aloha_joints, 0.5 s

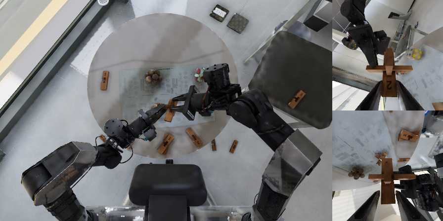R joints 36 108 -122 46 25 149, 408 -15 617, 6 80 -60, -92 28 28, 30. L joints -38 103 -40 -76 -14 89, 399 23 576, 63 -77 -9, -34 -17 -93, 25. Camera 302 0 1161, 15 2 -99, 0 -100 -2
[-0.671, 1.797, -0.702, -1.332, -0.243, 1.548, 0.26, 0.624, 1.888, -2.125, 0.811, 0.439, 2.608, 0.32]

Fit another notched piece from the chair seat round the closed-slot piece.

[-0.671, 1.797, -0.702, -1.332, -0.243, 1.548, 0.00, 0.709, 1.766, -1.846, 0.559, 0.266, 2.561, 1.00]
